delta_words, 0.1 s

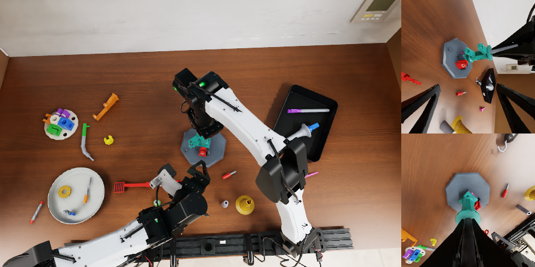R 12 755 307, 0 100 0, 54 0 -84, 14. L -18 782 180, 26 51 82, 48 -80 35, 94. Camera 903, 0 93 37, 100 0 0

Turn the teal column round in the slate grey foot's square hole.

R down 5 tipleft 1 close 14 L right 0 tipaway 0
